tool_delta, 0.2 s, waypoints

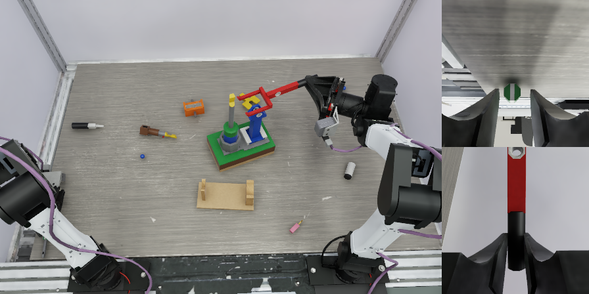R 225 719 620, -92 5 40, -7 -100 -3, 18. L -482 946 298, 3 94 -34, 100 -1 7, 34. Camera 959, -1 86 51, 100 1 0

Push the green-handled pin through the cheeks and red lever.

R500500500500500500487 L503497501501502500499
